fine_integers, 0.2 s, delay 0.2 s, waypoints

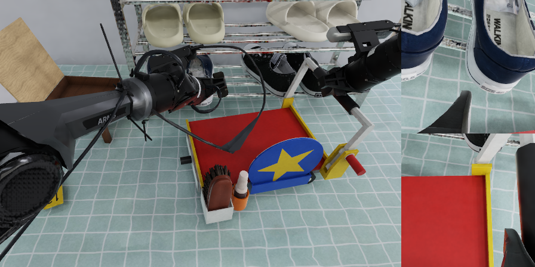R 450 -240 205, 56 10 -82, 19 -98 1, 26. L 508 45 157, 75 -20 -63, 1 -95 31, 91. Camera 6 48 538, 69 0 -72, -1 -100 -1
45038,-23999,20544,-29388,-2803,-9204,2578,50812,4541,15728,25945,1988,11719,9079

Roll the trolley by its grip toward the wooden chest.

45078,-24189,20436,-29395,-2790,-9216,2582,52491,4274,17058,28290,645,13644,8966
